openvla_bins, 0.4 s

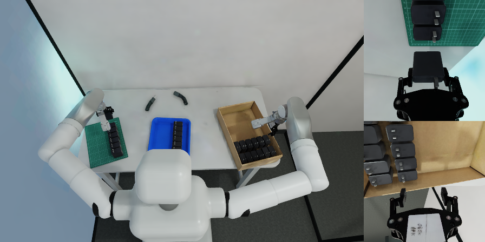R 478 35 1217, -2 34 94, -23 -92 33, 69. L -451 -45 1308, -11 24 96, -94 28 -17, 56. Camera 1218, 0 -53 -85

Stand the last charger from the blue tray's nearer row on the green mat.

128 128 128 128 128 128 254 128 145 156 128 128 128 154
